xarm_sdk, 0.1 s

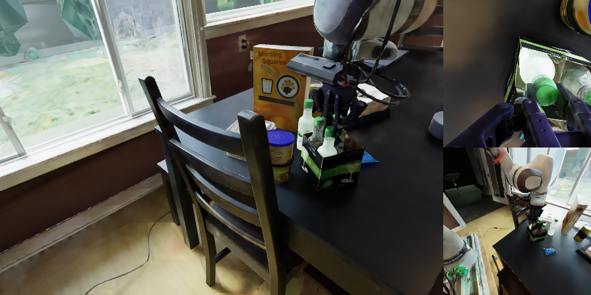R 490 -59 167, 1 0 -100, 100 0 1, 26. Camera 92 401 489, 78 -33 -54, -43 -90 -8
arm.set_servo_cartesian([489.8, -58.8, 166.6, 179.6, -0.1, 89.8])
arm.set_gripper_position(246)

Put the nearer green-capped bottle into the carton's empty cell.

arm.set_servo_cartesian([487.7, -57.9, 164.7, 180.1, -0.1, 89.8])
arm.set_gripper_position(3)
